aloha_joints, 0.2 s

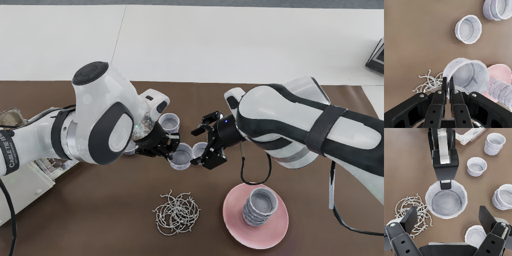R joints 21 2 9 -123 59 137 -98, 486 4 203, 1 71 -70, 100 -3 -1, 88. L joints -25 0 -10 -123 -22 134 -21, 482 72 167, 2 -34 -94, 7 -94 34, 6. Camera 151 16 792, 56 -2 -83, 0 -100 2
[-0.428, 0.009, -0.174, -2.154, -0.390, 2.336, -0.367, 0.07, 0.365, 0.035, 0.158, -2.139, 1.031, 2.383, -1.705, 1.00]

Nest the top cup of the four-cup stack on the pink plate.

[-0.428, 0.014, -0.173, -2.145, -0.390, 2.333, -0.364, 0.00, 0.365, 0.035, 0.158, -2.139, 1.031, 2.383, -1.705, 1.00]
